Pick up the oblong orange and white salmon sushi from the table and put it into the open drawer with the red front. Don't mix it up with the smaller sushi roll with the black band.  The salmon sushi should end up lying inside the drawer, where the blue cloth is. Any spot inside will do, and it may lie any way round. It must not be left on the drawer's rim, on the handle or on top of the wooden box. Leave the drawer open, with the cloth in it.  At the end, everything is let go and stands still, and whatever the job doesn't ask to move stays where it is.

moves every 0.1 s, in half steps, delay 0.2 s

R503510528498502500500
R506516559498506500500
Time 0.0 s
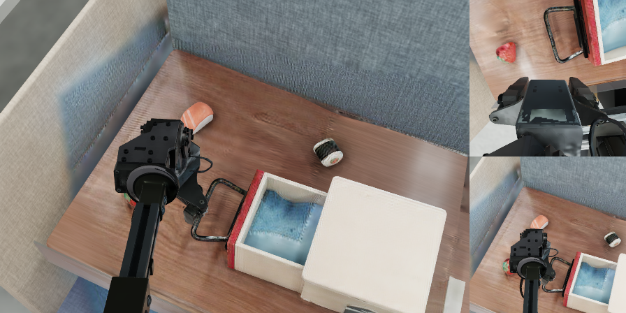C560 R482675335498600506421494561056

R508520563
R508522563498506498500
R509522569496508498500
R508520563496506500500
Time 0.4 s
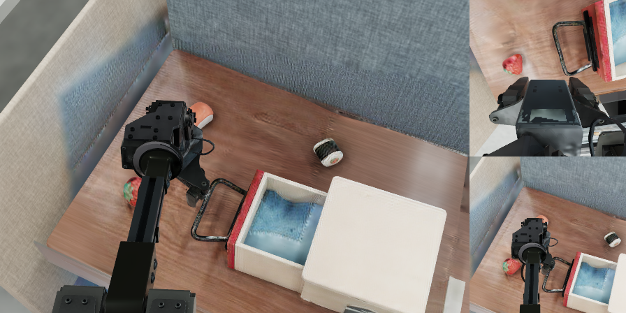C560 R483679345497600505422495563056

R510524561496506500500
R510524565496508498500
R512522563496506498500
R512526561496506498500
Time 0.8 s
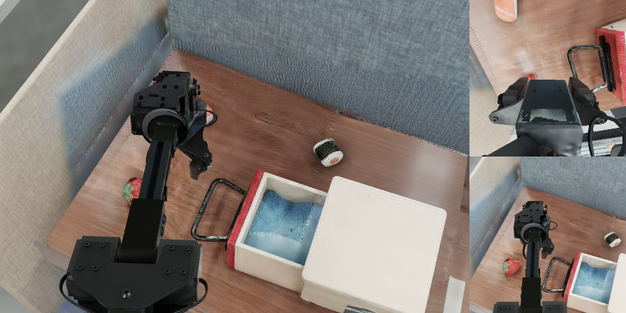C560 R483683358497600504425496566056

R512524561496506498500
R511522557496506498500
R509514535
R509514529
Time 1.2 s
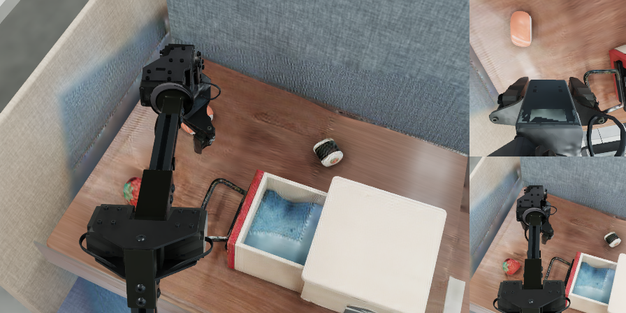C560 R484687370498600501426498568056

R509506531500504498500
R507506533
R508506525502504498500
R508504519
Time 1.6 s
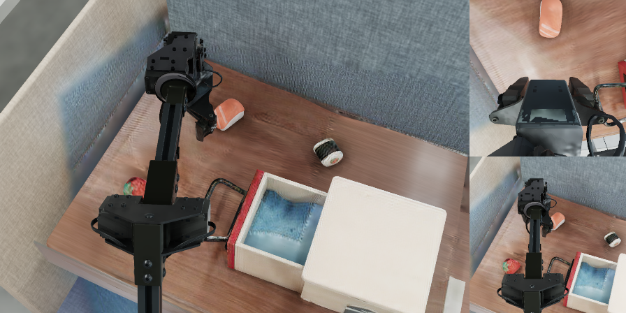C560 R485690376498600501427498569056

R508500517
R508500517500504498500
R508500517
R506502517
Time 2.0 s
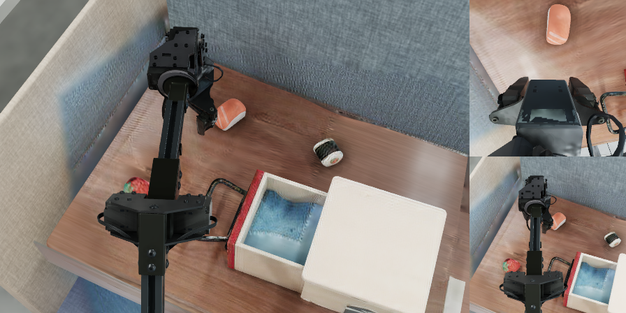C560 R485691379498600501428498569056

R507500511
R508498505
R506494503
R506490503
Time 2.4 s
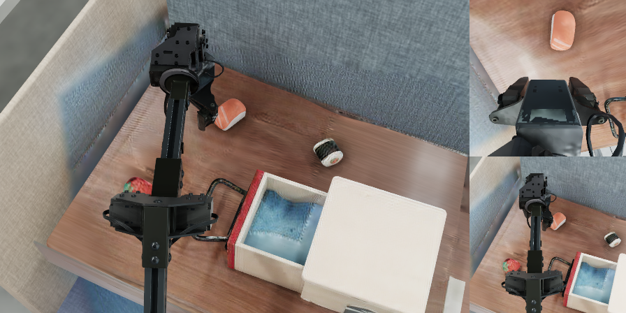C560 R485693381498600501428498569056

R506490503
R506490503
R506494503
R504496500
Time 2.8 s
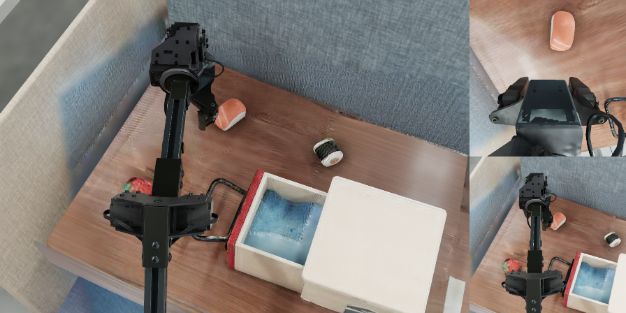C560 R485692381499600501428498570056

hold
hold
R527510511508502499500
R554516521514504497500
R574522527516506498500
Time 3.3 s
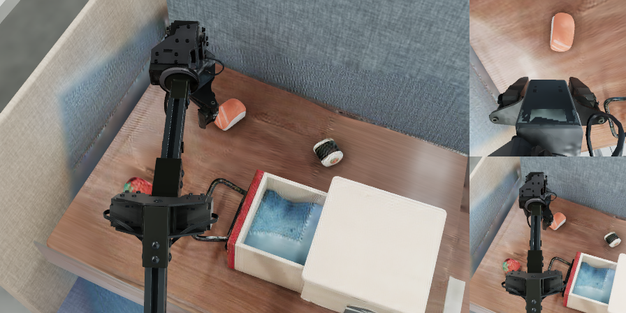C560 R486691382499600503428497570056

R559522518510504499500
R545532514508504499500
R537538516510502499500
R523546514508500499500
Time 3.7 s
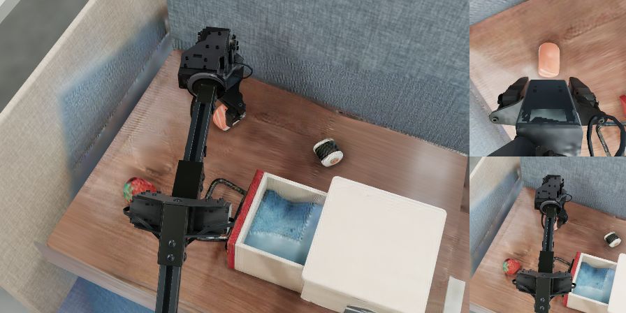C560 R497696385501599510432493573056

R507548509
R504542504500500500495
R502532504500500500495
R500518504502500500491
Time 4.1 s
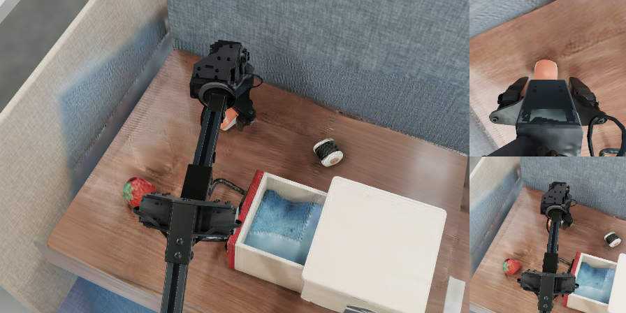C560 R499704387501599513432492573055

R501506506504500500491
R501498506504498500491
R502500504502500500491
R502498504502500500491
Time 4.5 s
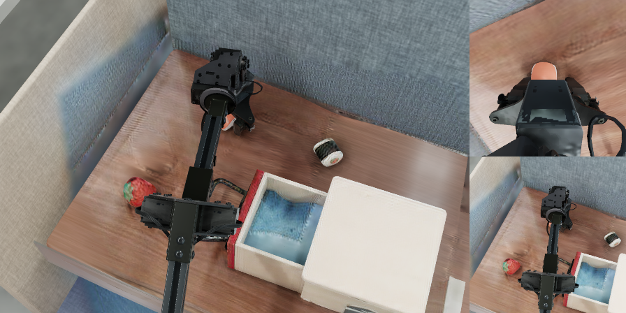C560 R499706387501599512432492573043

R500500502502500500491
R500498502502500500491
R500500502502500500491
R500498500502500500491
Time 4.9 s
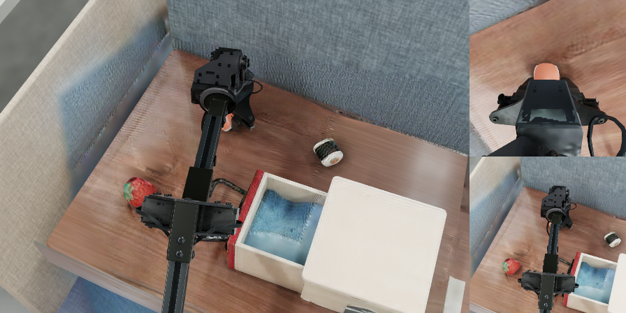C560 R500706388502599514432491572031

R500500500500500500495
R498500500498500500495
R498486496498500500495
R499470492498500502506
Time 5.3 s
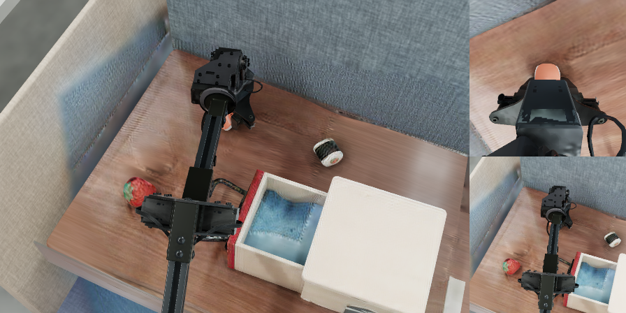C560 R500706388502599515432490572031

R501450492498506502500
R501436490500512502500
R506434482496518502500
R509432473492522503500
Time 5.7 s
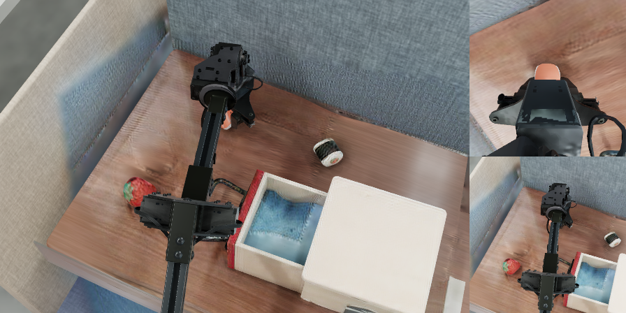C560 R500700387501599513433492574031

R508460481494514503500
R505480492
R502494496
hold
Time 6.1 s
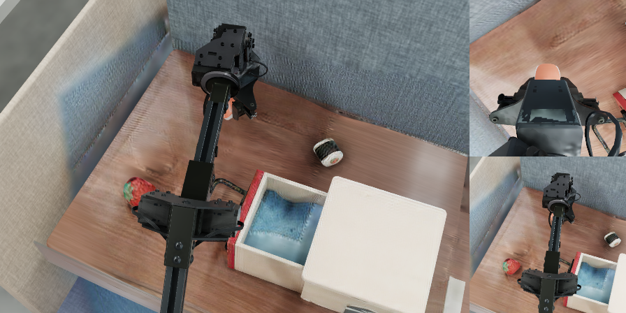C560 R501692384501600510441493580031

R500498498
R500498496
hold
hold
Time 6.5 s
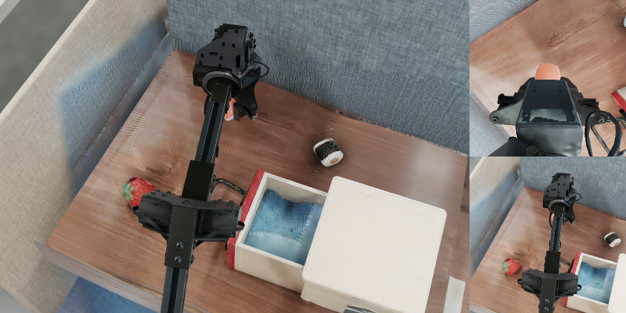C560 R501692384501600509441494580031

hold
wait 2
R503482486494508501500
R507464471490518503500
R516458455490524501500
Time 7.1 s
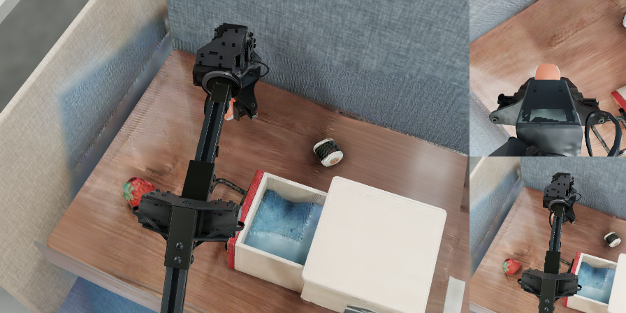C560 R501691382501600506443495582031

R524458442492526501500
R521464450496520502500
R523464450500522500500
R523468444504526498500
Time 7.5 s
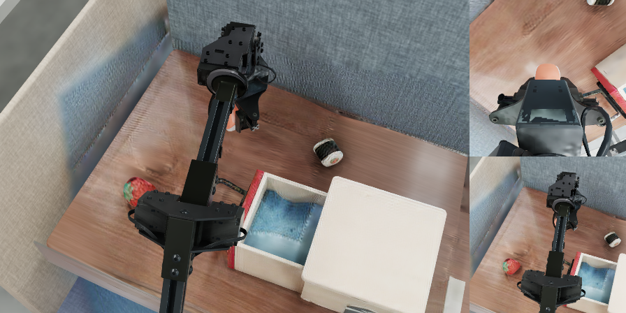C560 R504684371499600497459502591031

R523470444504524498500
R525466444506526499500
R528470440506528499500
R526474440504524498500
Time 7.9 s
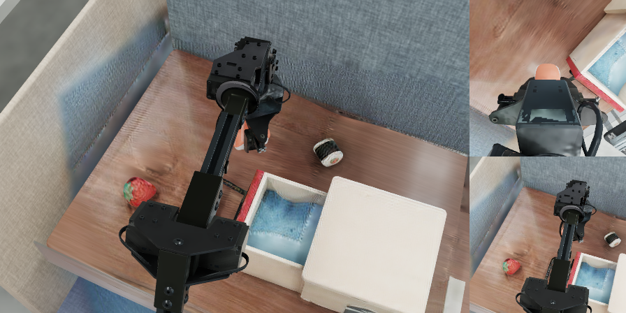C560 R507680361499600497473503596031

R528476440504524498500
R528482436504528498500
R526486440504526496500
R528496438506526497500
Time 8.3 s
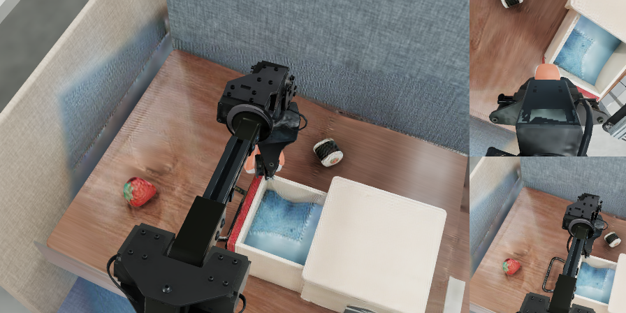C560 R512677348499600496491503600031

R526506436504528498500
R523508452502522498500
R519526468504520498500
R514544475504522498500
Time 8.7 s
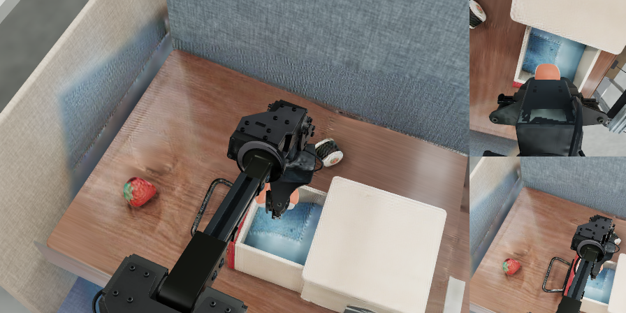C560 R516677336499600497508503600031

R510536481500516500500
R507532495500508500500
R504534502
R502538500
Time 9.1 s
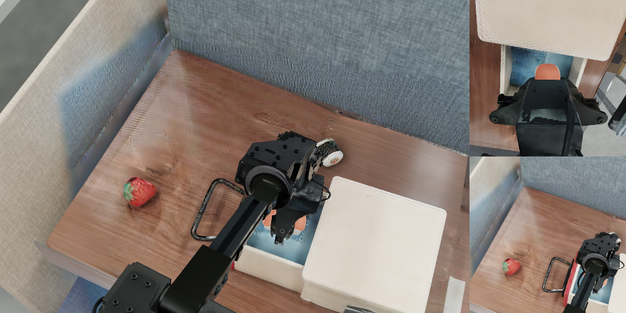C560 R518683333500600499518501598031

R502534502
R502530502
R502524502
R502524502
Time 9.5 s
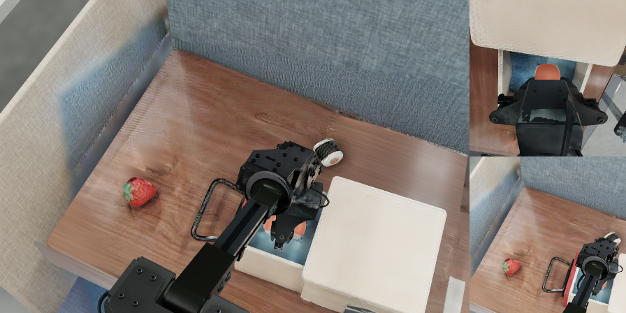C560 R518688333500600500519500598031

R502522502502502500500
R500522500
R502522500
R502516502
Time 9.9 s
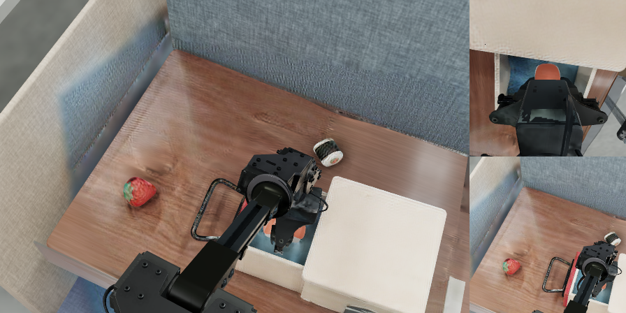C560 R518691332500600500519500598031

R502510502
R502506502
R500506504
R500506504
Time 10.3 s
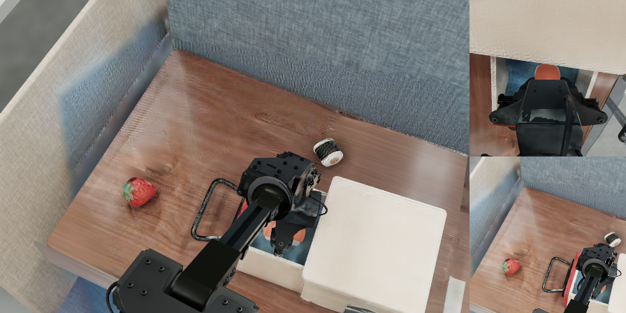C560 R518692332500600500519500598031

R502506502
R502504502
hold
hold
hold
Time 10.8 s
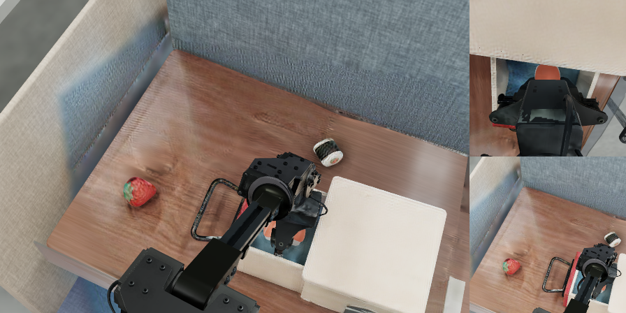C560 R518693332500600500519500598031

hold
R500500500500500500515
R500500500500500500515
R500500500500500500510
hold
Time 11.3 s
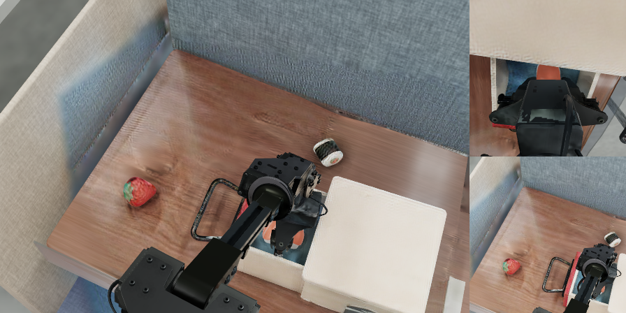C560 R518693333500600500519500598043

hold
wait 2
R500458500
R500414500
R500390500500500500511
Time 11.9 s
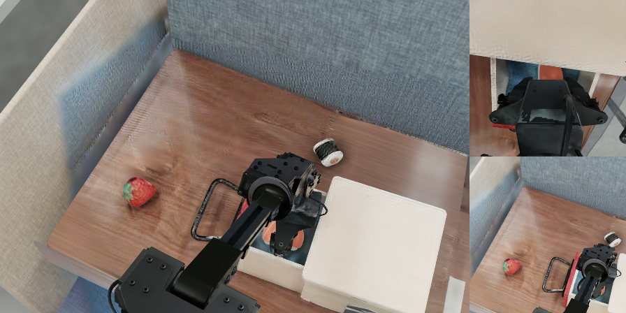C560 R517691331498600496520504598045

R505374511507500495511
R503420506506500497507
R502464504
R500488500
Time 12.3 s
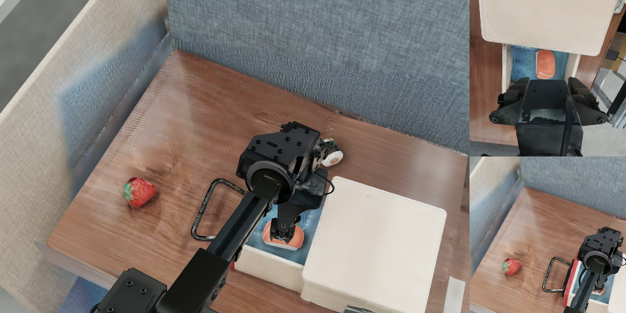C560 R518675332499600498520502598055

R500492500
R500492500
R500490500
R500492502
R500494502
hold
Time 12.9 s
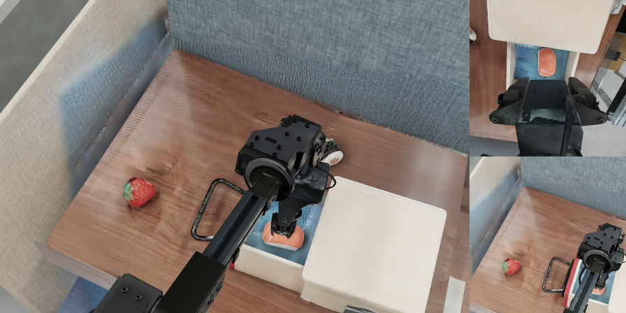C560 R518674332499600498520502598055

hold
hold
hold
hold
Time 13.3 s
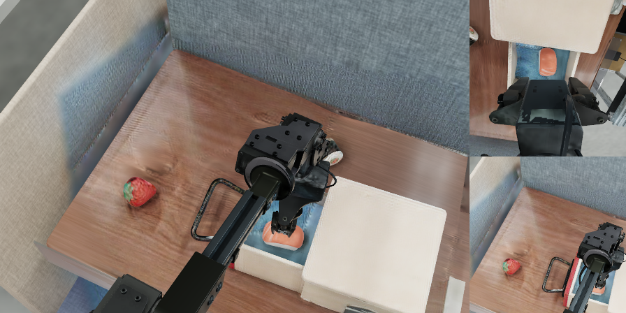C560 R518674332499600498520502598055

hold
hold
hold
hold
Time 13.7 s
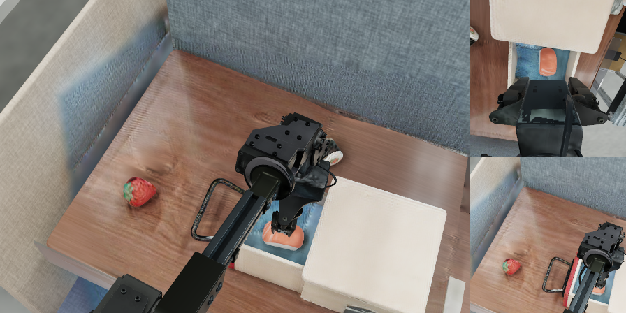C560 R518674332499600498520502598055

hold
hold
hold
hold
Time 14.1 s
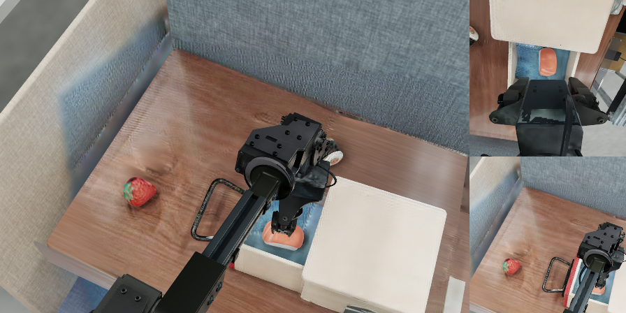C560 R518674332499600498520502598055

hold
hold
hold
hold
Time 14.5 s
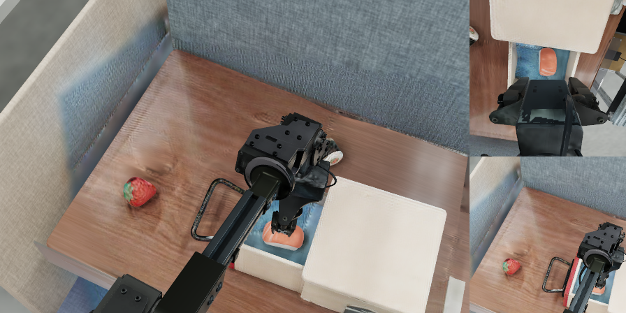C560 R518674332499600498520502598055

done
